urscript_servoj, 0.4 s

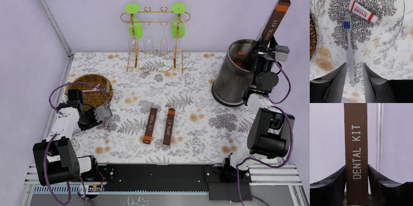R joints -16 91 52 77 -3 2, 450 -420 402, 76 -16 62, -21 -98 1, 34. L joints 11 73 43 -49 13 78, 221 344 49, 23 -17 -96, -91 -39 -15, 27. Camera -171 14 943, 50 1 -86, 1 -100 -1
servoj([-0.2760, 1.5858, 0.9082, 1.3519, -0.0458, 0.0373]) # right
rq_move(159) # right
servoj([0.1894, 1.2722, 0.7524, -0.8620, 0.2314, 1.3637]) # left
rq_move(178) # left

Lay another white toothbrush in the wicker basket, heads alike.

rq_move(187) # right
servoj([0.1931, 1.2611, 0.7590, -0.8666, 0.2140, 1.3579]) # left
rq_move(176) # left
